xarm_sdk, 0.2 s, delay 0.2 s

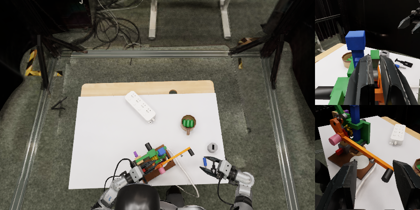R 197 -240 219, 44 86 -24, 89 -46 0, 42. L 197 -29 244, 51 -86 -4, -86 -50 -7, 9. Camera 65 -42 1196, 38 0 -92, -3 -100 -1
right.set_servo_cartesian([196.9, -239.9, 218.5, 179.9, -76.0, 62.8])
right.set_gripper_position(449)
left.set_servo_cartesian([197.4, -29.4, 244.3, -119.3, -85.6, -120.4])
left.set_gripper_position(100)

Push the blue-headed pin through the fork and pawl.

right.set_servo_cartesian([196.6, -239.7, 218.3, 179.9, -75.9, 62.9])
right.set_gripper_position(460)
left.set_servo_cartesian([197.9, -31.8, 247.4, -144.2, -84.2, -95.9])
left.set_gripper_position(0)
